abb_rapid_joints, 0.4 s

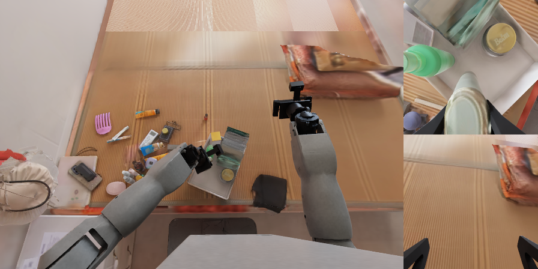R joints 5 -8 0 98 0 -40 -1, 610 -289 390, 81 -9 -58, 0 -99 15, 89. L joints 7 27 -47 -87 -12 44 37, 413 41 192, 13 -32 -94, -92 -38 1, 34. Torso joints -266. Base. Camera 161 61 1077, 40 0 -91, -1 -100 0
T_ROB_R: MoveAbsJ [4.6,-8.5,-0.1,98.4,0.2,-39.8,-0.7], vmax, fine, tool0;
T_ROB_R: g_MoveTo 89.5;
T_ROB_L: MoveAbsJ [6.6,26.7,-46.7,-86.5,-12.4,44.1,37.0], vmax, fine, tool0;
T_ROB_L: g_MoveTo 33.8;
Set_torso [-266.1];
Set_base [0.0,0.0,0.0];

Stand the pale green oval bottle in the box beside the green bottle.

T_ROB_L: MoveAbsJ [7.4,26.3,-47.0,-85.8,-12.5,44.7,37.5], vmax, fine, tool0;
T_ROB_L: g_MoveTo 22.4;
